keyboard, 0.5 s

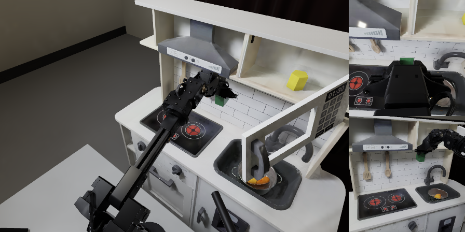R 126 335 465, 52 54 67, 80 -2 -60, 26. Camera 592, 0 67 74, 100 0 0

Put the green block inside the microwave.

> d88 r40 w17 i3 e7 l2 x12
